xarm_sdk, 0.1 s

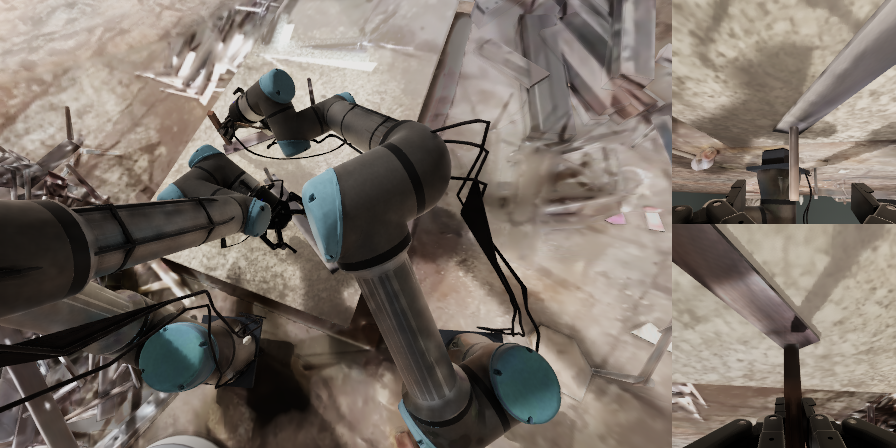R 622 406 97, 13 76 -64, -99 17 -1, 17. L 279 112 93, -45 -77 -45, 86 -50 0, 88. Camera 60 -7 758, 37 6 -93, 6 -100 -5
right.set_servo_cartesian([622.1, 405.8, 96.5, -179.2, 50.2, -99.1])
right.set_gripper_position(161)
left.set_servo_cartesian([279.4, 112.1, 92.8, 179.8, 63.3, 59.5])
left.set_gripper_position(850)

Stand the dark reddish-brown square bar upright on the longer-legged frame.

right.set_servo_cartesian([622.2, 403.9, 90.3, -179.5, 50.1, -99.3])
right.set_gripper_position(0)
left.set_servo_cartesian([279.4, 112.1, 92.7, 179.6, 63.3, 59.4])
